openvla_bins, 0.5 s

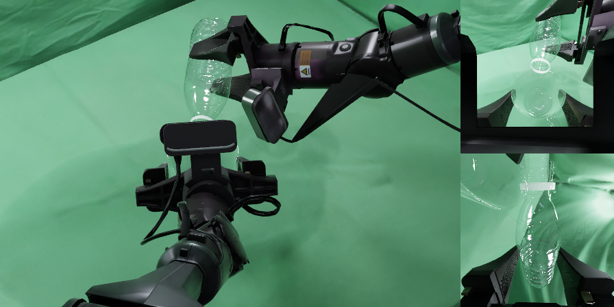R -25 -111 926, -89 -4 46, -36 -57 -74, 60. L -33 21 890, -8 -30 95, 100 -8 6, 88. Camera 810, 0 -67 -74

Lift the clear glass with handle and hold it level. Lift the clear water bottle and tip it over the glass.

128 124 135 65 122 158 49 127 130 128 127 128 128 120
